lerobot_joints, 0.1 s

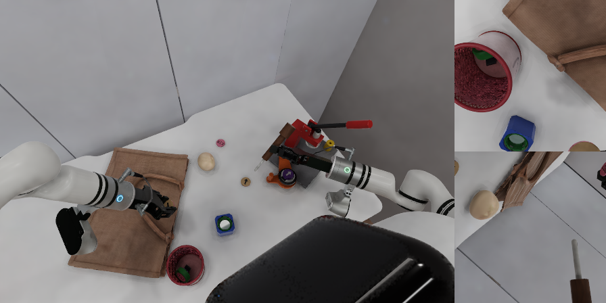R joints -14 97 -108 -71 -23 -57 -87, 346 -198 218, 76 65 -2, -44 52 73, 17. L joints -77 -65 -4 -71 -148 45 62, 355 102 168, -4 -45 -89, 97 21 -15, 31. Camera 103 65 776, 45 -23 -86, -46 -89 0
{"right_j1.pos": -13.7, "right_j2.pos": 96.8, "right_j3.pos": -107.8, "right_j4.pos": -71.2, "right_j5.pos": -23.3, "right_j6.pos": -57.4, "right_j7.pos": -87.0, "right_grip.pos": 28, "left_j1.pos": -77.2, "left_j2.pos": -65.5, "left_j3.pos": -3.7, "left_j4.pos": -71.1, "left_j5.pos": -148.5, "left_j6.pos": 44.9, "left_j7.pos": 62.2, "left_grip.pos": 52}

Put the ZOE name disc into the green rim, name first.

{"right_j1.pos": -13.7, "right_j2.pos": 96.8, "right_j3.pos": -107.8, "right_j4.pos": -71.2, "right_j5.pos": -23.3, "right_j6.pos": -57.4, "right_j7.pos": -87.0, "right_grip.pos": 0, "left_j1.pos": -78.4, "left_j2.pos": -70.7, "left_j3.pos": -8.6, "left_j4.pos": -61.1, "left_j5.pos": -152.5, "left_j6.pos": 51.4, "left_j7.pos": 64.7, "left_grip.pos": 41}
